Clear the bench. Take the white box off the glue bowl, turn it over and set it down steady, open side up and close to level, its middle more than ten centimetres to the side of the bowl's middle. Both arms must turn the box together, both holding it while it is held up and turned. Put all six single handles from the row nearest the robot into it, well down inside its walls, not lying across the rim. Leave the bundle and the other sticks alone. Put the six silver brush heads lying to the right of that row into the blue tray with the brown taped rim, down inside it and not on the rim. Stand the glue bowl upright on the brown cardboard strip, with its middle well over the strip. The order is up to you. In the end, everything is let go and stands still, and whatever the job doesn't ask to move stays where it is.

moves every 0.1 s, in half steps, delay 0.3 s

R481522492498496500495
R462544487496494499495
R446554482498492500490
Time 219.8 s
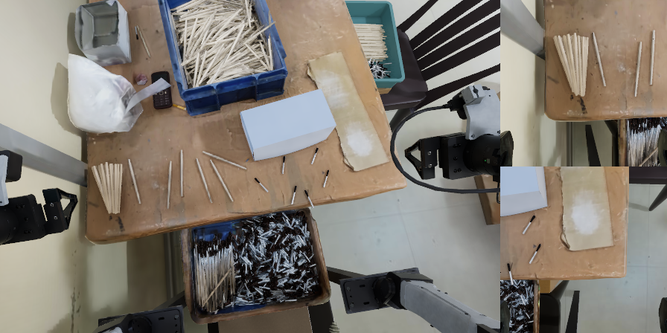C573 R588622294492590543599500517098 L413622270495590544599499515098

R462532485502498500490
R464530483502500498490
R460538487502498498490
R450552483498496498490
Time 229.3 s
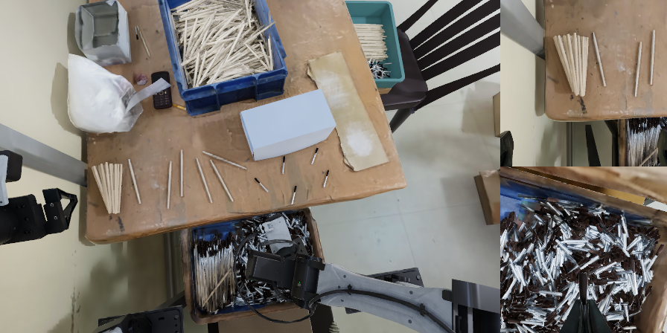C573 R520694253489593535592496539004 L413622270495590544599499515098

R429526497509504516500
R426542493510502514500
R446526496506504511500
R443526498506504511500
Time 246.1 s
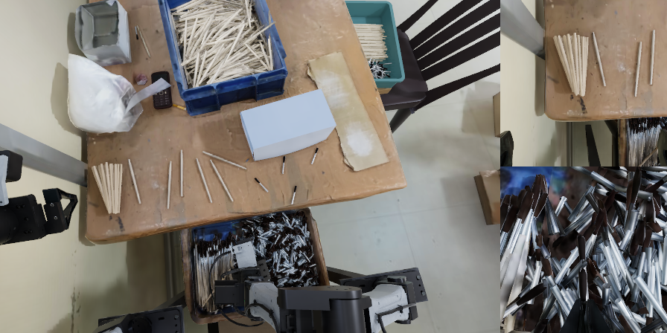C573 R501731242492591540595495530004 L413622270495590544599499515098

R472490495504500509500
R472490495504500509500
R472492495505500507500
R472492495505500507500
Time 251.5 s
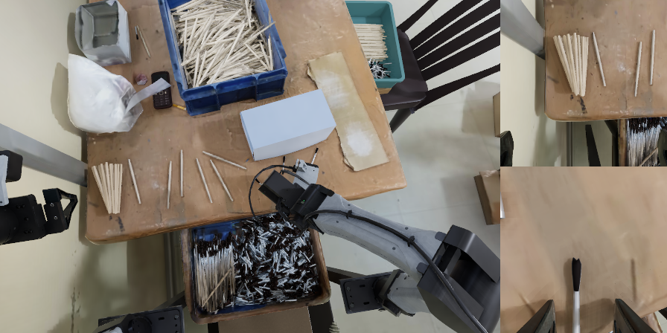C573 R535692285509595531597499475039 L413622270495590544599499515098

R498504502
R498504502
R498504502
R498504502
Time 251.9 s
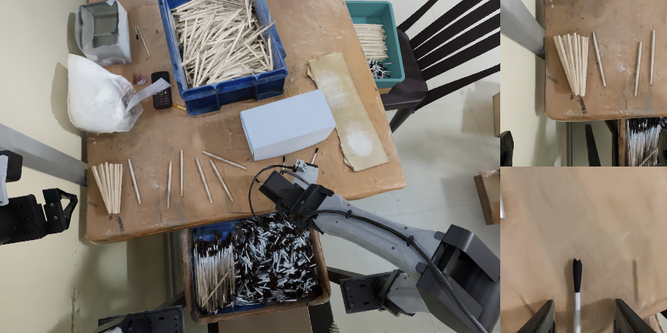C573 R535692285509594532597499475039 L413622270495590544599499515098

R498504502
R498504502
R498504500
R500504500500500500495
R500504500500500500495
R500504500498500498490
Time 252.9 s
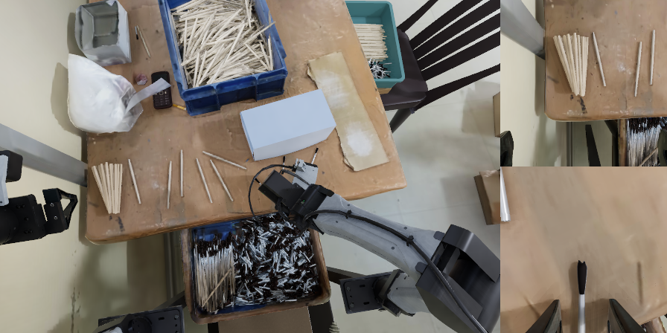C573 R534692285508594532597501475030 L413622270495590544599499515098

R503504496498500498490
R503504496498500498492
R503504496498500498494
R503504496498500498495
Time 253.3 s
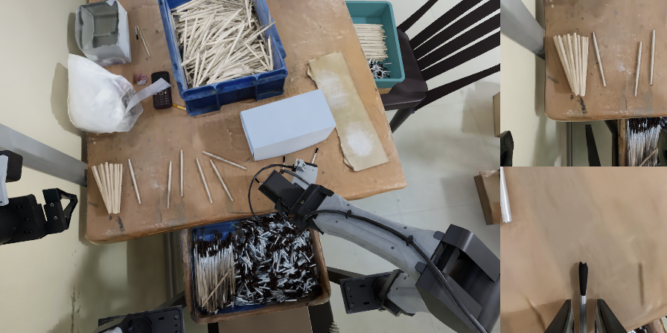C573 R534692285508594533597501475015 L413622270495590544599499515098

R503504496498500498495
R503504496
R503504496
R503504496
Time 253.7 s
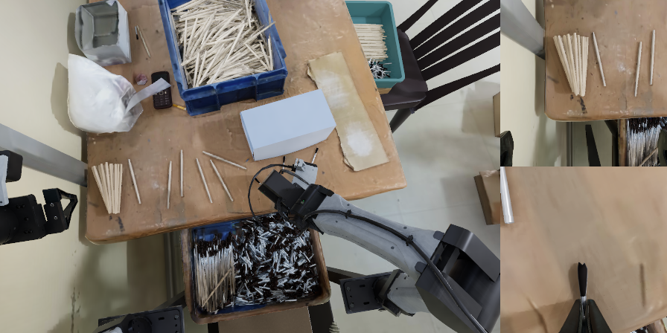C573 R534692286507594533597501475004 L413622270495590544599499515098

R491468474498500498505
R478432455
R456430443504492503500
R423432451515486517500
R420440451519482518500
R443450467516488515500
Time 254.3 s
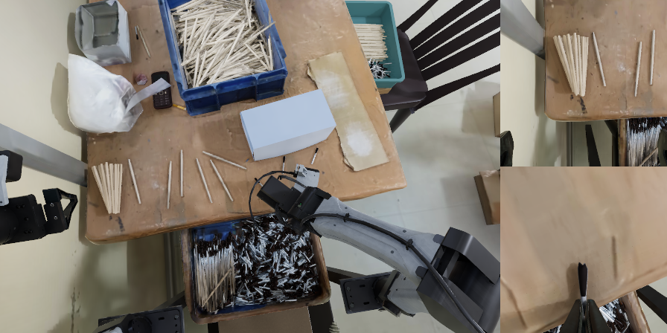C573 R536691279515595527597491477004 L413622270495590544599499515098

R445454468516488513500
R442456459516486513500
R434458447516482513500
R444458463514488515500
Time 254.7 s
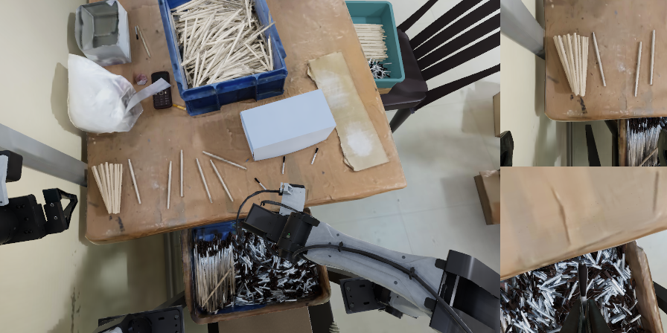C573 R528688269509595530599494488004 L413622270495590544599499515098

R442472471514488515500
R432486469516486515500
R424500458516480513500
R440498471512488510500
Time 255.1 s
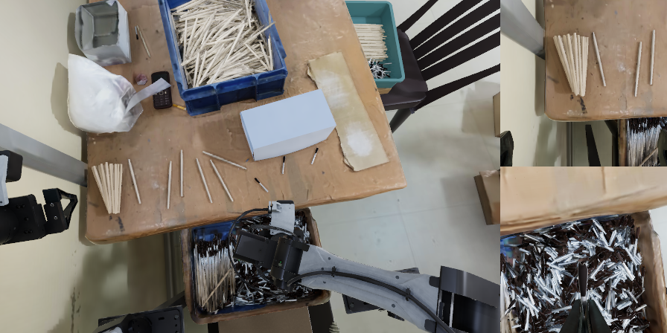C573 R522688259506594533600494499004 L413622270495590544599499515098

R444510486512488510500
R436524492512484512500
R435542490512478510500
R457528490509482504500
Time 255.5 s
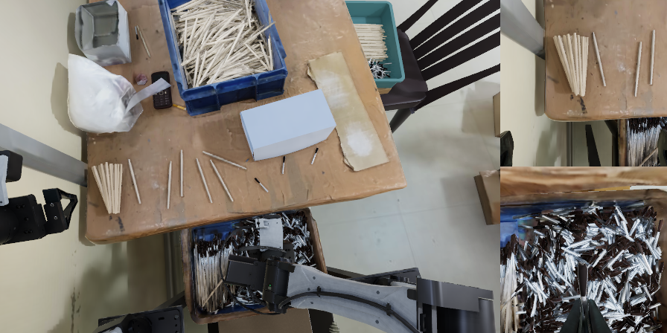C573 R515691253501593536599496509004 L413622270495590544599499515098

R467534492510480500500
R461542493512478502500
R455558490512474502500
R471542491511480498500
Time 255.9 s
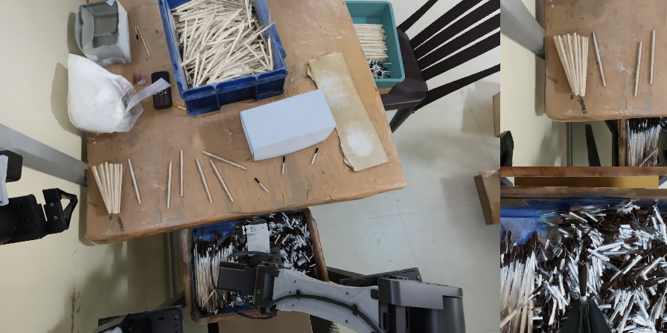C573 R507699251494592539599500517004 L413622270495590544599499515098

R473542493508486499500
R463546493508492503500
R459556490508496503500
R461538493508496503500
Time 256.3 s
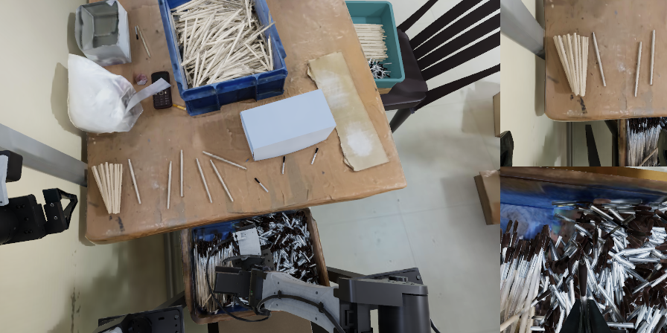C573 R502710249490591540596499527004 L413622270495590544599499515098

R452520497506498509500
R447512500508500514500
R451514501506500513500
R460512499506500511500
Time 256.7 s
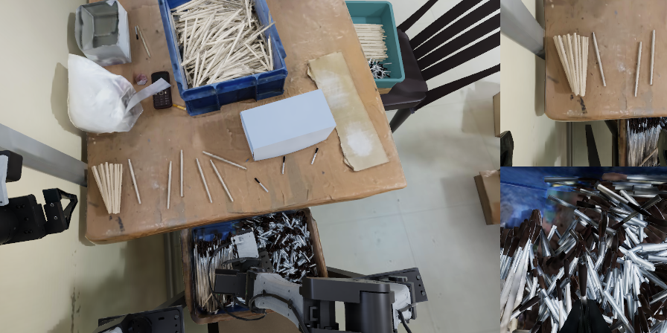C573 R502722248493591540595494530004 L413622270495590544599499515098

R459504501506500511500
R455498500506500511500
R455496500506500511500
R455496500506500513500
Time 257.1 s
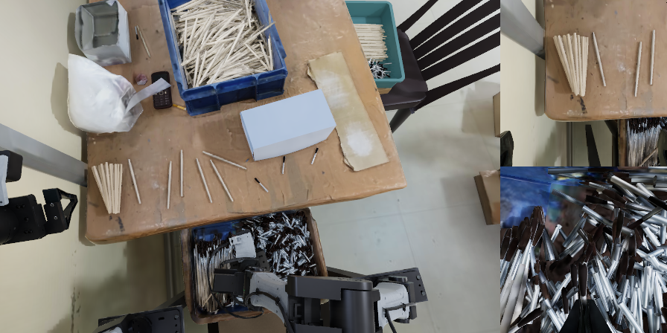C573 R500728248492591540595495530004 L413622270495590544599499515098

R458496498506500513500
R460498499506500511500
R460492499506500511500
R459486501506500511500
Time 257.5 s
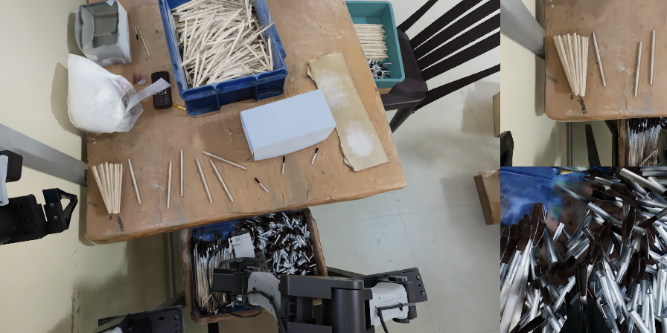C573 R500731248492591540595495530004 L413622270495590544599499515098

R464484499504502511500
R464484499504502511500
R464484499504500511500
R464484499504500511500
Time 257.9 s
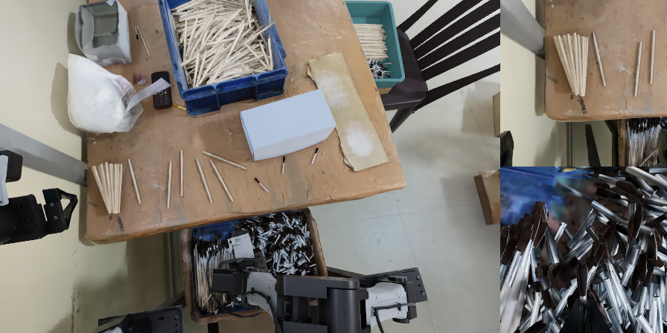C573 R499732248492591541595495530004 L413622270495590544599499515098

R464484499504500511500
R464484499504500511500
R464484499504500511500
R464484499504500511500
R472486499504500509500
R482490501503502507500
R491494502
R493494503
R493494503
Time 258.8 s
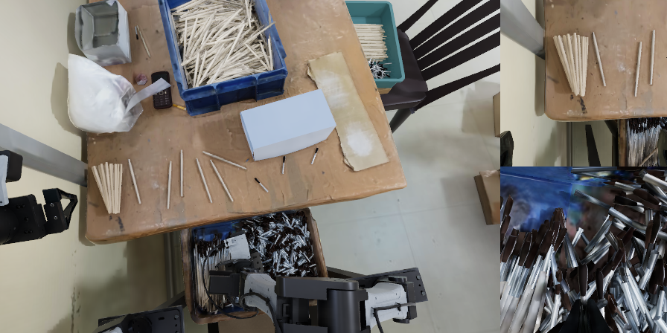C573 R495731247489590542595498531004 L413622270495590544599499515098

R493494503
R493494503
R493494503
R493494503
R494496501
R496496501
hold
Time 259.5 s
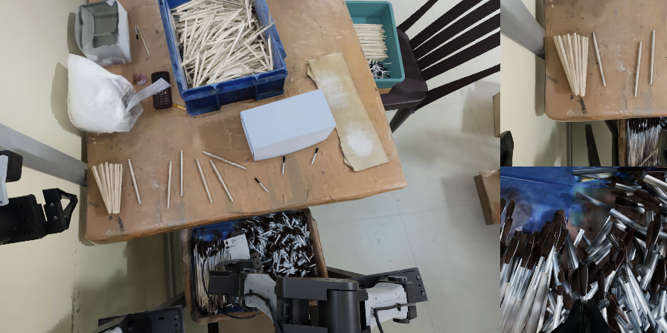C573 R495731248488590542595498530004 L413622270495590544599499515098

hold
hold
R506454501500500500536
R511408504500500500536
R517368509501490504519
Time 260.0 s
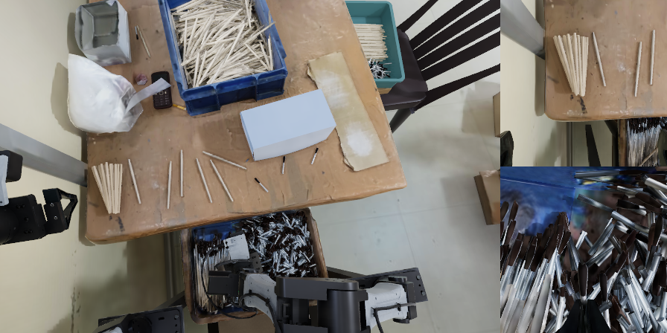C573 R495730248488590542596499530004 L413622270495590544599499515098

R520350514501482508500
R542362514500472500500
R558376517499466496500
R562384519497462493500
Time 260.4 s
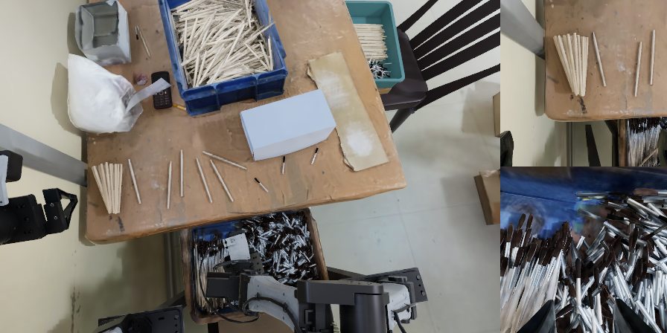C573 R495716248486589543595500531039 L413622270495590544599499515098

R560384519497460493500
R553404544497458493500
R551424568497456493500
R544466579496458489500
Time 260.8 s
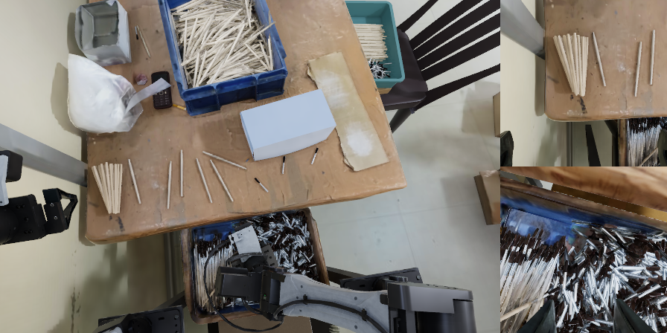C573 R501693252479588542590501544039 L413622270495590544599499515098

R536494572494456489500
R523508563494456491500
R510506536494464497500
R505508538494472497500
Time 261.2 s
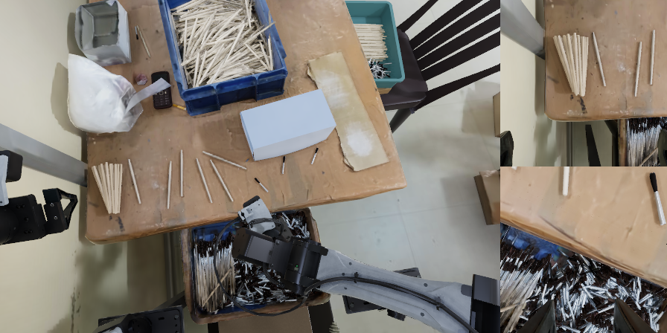C573 R508680266474588539584500555039 L413622270495590544599499515098

R504510547494480499500
R504510570494486501500
R497502548496488501500
R494512542495486503500
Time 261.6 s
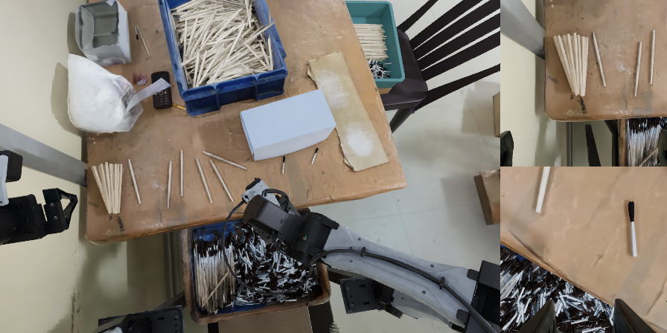C573 R511680275472589536577498564039 L413622270495590544599499515098

R493522537495488503500
R498532542493490503500
R500528535493490503500
R496516524495490503500
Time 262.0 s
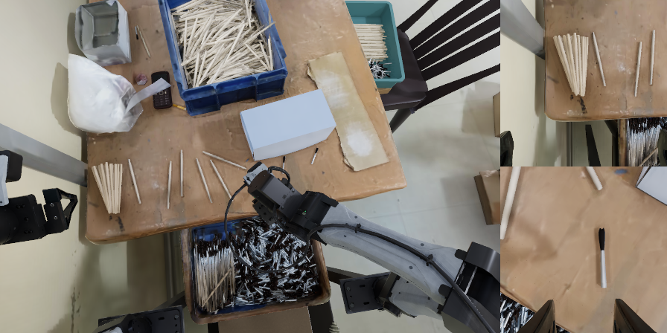C573 R512682286473589535576497565039 L413622270495590544599499515098

R492514511497492506500
R489518502497492506500
R494520497495494503500
R501528492492494501500
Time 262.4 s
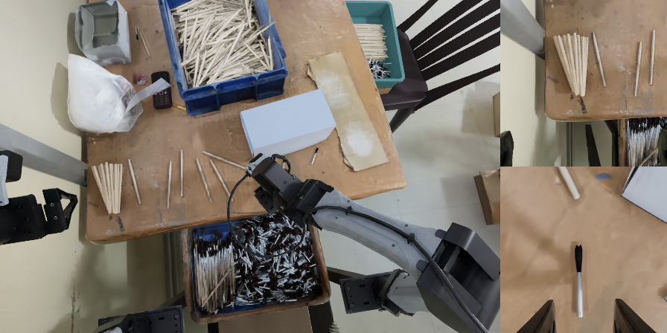C573 R513687292473590535575497566039 L413622270495590544599499515098

R504530491492494501500
R506532489492494501500
R508534487492494499500
R513536484490496498500
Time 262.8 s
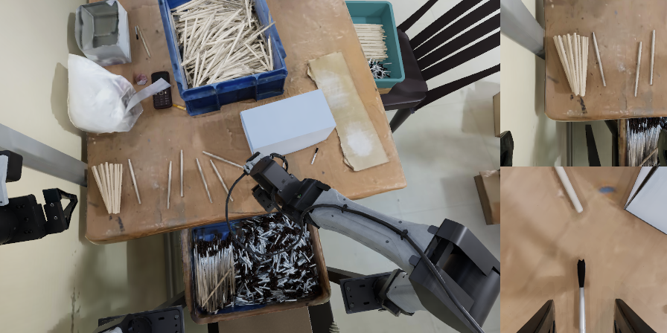C573 R511688293471589536575497567039 L413622270495590544599499515098

R515534482490496498500
R515528482490496498500
R513524484490496498500
R513524484490496498500
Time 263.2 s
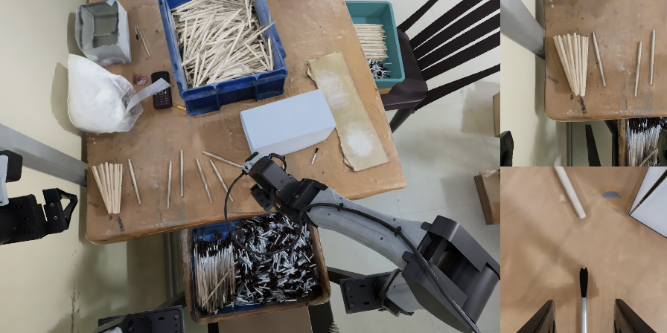C573 R510690294470588536574498567039 L413622270495590544599499515098

R513524484490496498500
R513524484490496498500
R513524484490496498500
R513522484490496498500
R510518488492496499500
R506510491496496499500
R503508492
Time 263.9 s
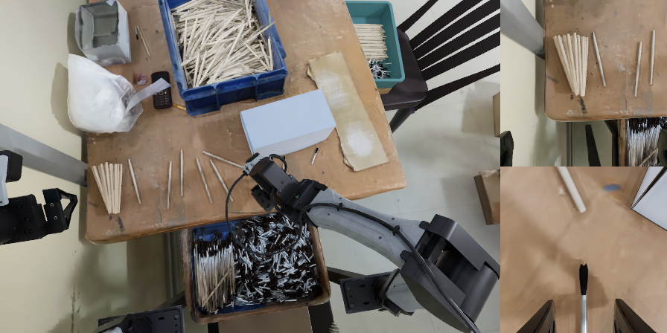C573 R511691293470589535574498567039 L413622270495590544599499515098

R505508493
R503506494
R503506494
R503506494
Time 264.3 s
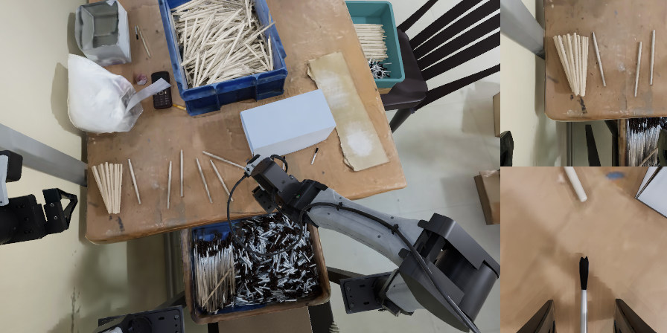C573 R511692292470589533573499568039 L413622270495590544599499515098

R503506494
R503506494
R503506494
R505506495
R505506495
R505506495
R505506495
R505506495
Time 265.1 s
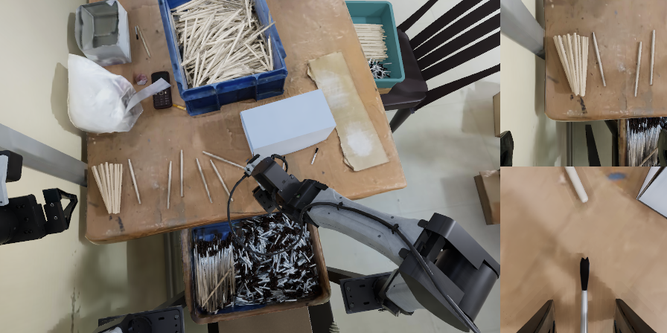C573 R511692292470589533573500568039 L413622270495590544599499515098

R505506495498500498495
R505506495498500498495
R505506495498500498490
R507506495498500498490
R507506497498502498490
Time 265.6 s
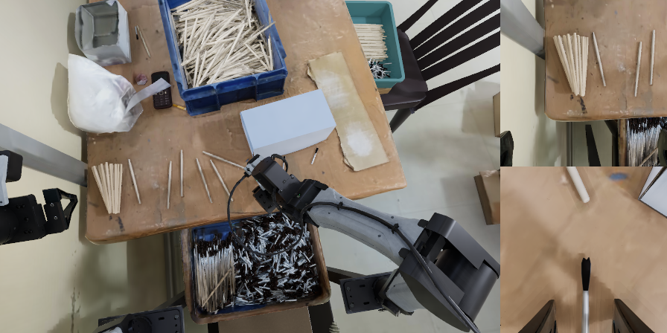C573 R511692292469589532573500569037 L413622270495590544599499515098

R507506497499502496490
R507506497499502496490
R509506498499502496490
R509506498499502496492
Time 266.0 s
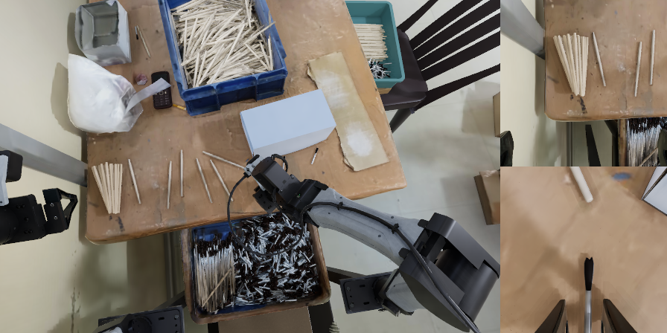C573 R511692292468589532572501569022 L413622270495590544599499515098

R509506498499502496494
R509506498499502496495
R509506498501502496495
R508504499
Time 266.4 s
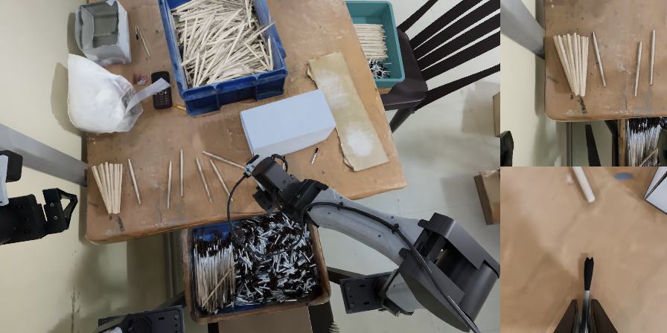C573 R511692292468589532572501569007 L413622270495590544599499515098

R508506499
R508506499
R505470474501502496505
R499434451
R490432431
R469436427509504508500
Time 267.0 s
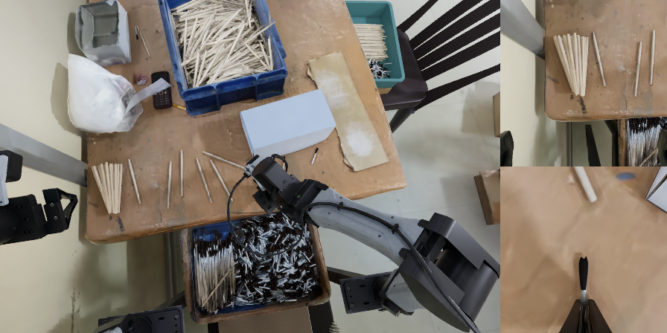C573 R511692291468589531572502569004 L413622270495590544599499515098

R471452426509506508500
R489470449506510503500
R489472451506510503500
R484472442507510505500
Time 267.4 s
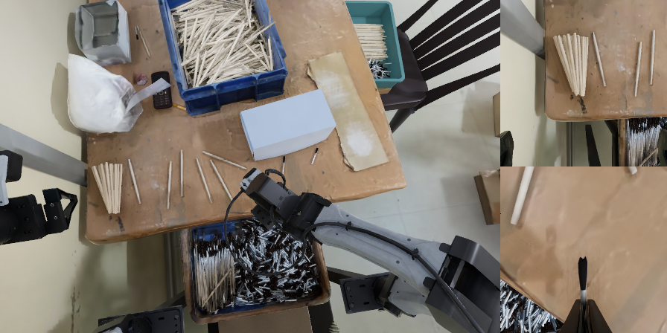C573 R510686279470591528570501571004 L413622270495590544599499515098

R481470425507508505500
R485470447507510507500
R484482452507512507500
R483494448507510507500
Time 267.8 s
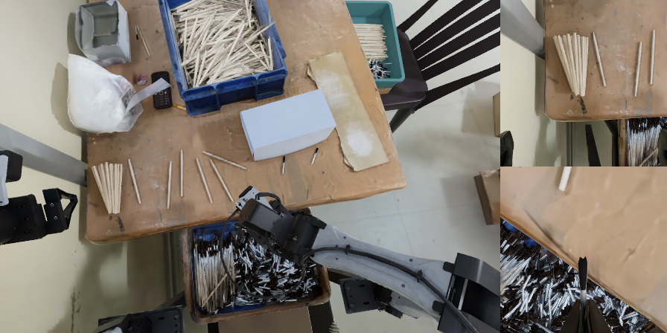C573 R507686268472592528570500571004 L413622270495590544599499515098

R478504433507508505500
R480498456507510507500
R479518470507512507500
R478542476505510505500
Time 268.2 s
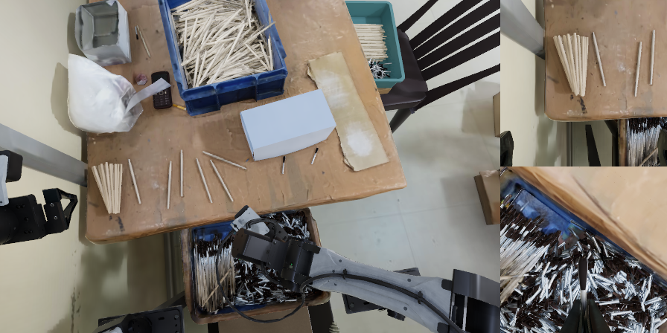C573 R505687257472592528570499571004 L413622270495590544599499515098

R481564470504508501500
R488546475504506499500
R487544483506508501500
R476548485507508505500
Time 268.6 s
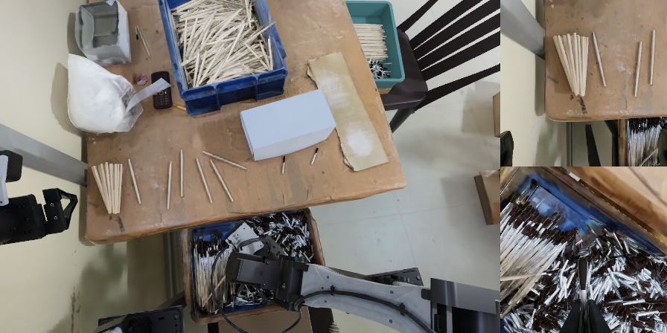C573 R501692250470591530571501570004 L413622270495590544599499515098

R477566482506506503500
R488550486504506499500
R488550488504506501500
R478552488505506505500
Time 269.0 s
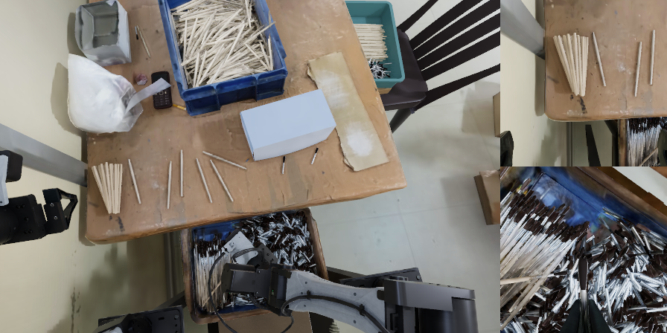C573 R498703246470590530571501570004 L413622270495590544599499515098

R481564484506504503500
R486548487506504501500
R485536493506504503500
R480528496507504505500
